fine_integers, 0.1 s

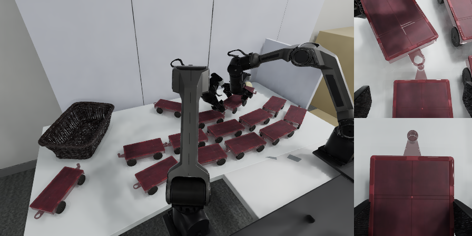R 440 -202 64, 16 -36 -92, -92 -39 -1, 75. L 402 -51 93, -1 -66 -75, -100 5 -3, 93. Camera -229 435 569, 74 -33 -58, -41 -91 0
43961,-20224,6391,24015,-16050,5020,7459,40210,-5113,9331,17503,-18572,6932,9331

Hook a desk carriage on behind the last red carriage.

43941,-20242,6393,24020,-16052,5023,6202,39872,-5823,9587,17082,-18291,7029,9332
